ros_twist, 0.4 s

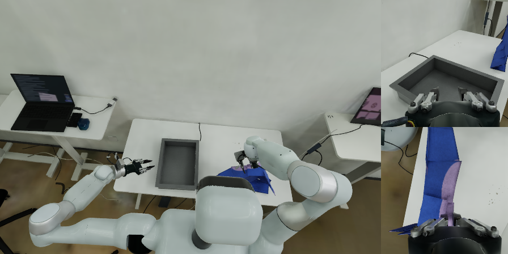R 414 -281 350, 18 -20 -96, 96 24 13, 11. L 423 291 230, 49 -71 -50, -82 -57 0, 38. Camera -105 45 1452, 56 2 -83, 8 -100 2

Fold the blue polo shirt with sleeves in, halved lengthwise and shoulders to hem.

right_twist: {linear: {x: -0.016, y: -0.007, z: -0.003}, angular: {x: -0.01, y: 0.04, z: -0.36}}
right_gripper: {position: 0.000}
left_twist: {linear: {x: 0.000, y: 0.000, z: 0.000}, angular: {x: 0.00, y: 0.00, z: 0.00}}
left_gripper: {position: 0.037}
